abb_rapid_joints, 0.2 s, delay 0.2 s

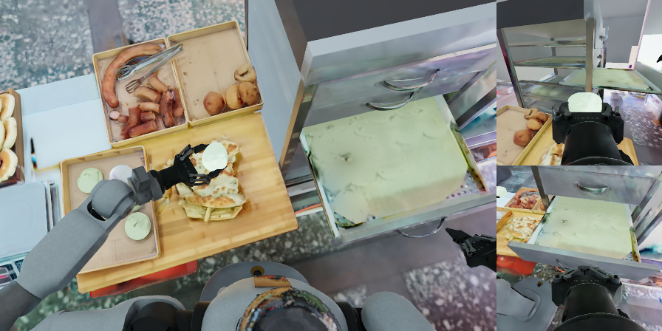R joints -21 -70 -38 127 82 -9 -52, 204 -445 374, 57 24 -79, 41 -91 2, 0. L joints 135 -7 -81 -125 -71 4 26, 417 127 330, 49 -83 -28, -86 -51 0, 74. Camera 91 46 1241, 31 0 -95, -1 -100 0
T_ROB_R: MoveAbsJ [-21.2,-69.9,-38.3,126.7,82.5,-8.9,-52.4], vmax, fine, tool0;
T_ROB_R: g_MoveTo 0.0;
T_ROB_L: MoveAbsJ [135.0,-6.9,-80.6,-124.8,-70.7,3.6,26.2], vmax, fine, tool0;
T_ROB_L: g_MoveTo 73.7;

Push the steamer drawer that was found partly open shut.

T_ROB_R: MoveAbsJ [-20.2,-67.9,-44.7,134.2,82.2,-9.8,-39.5], vmax, fine, tool0;
T_ROB_L: MoveAbsJ [136.3,-14.7,-81.7,-121.5,-66.6,4.4,32.1], vmax, fine, tool0;
T_ROB_L: g_MoveTo 72.9;
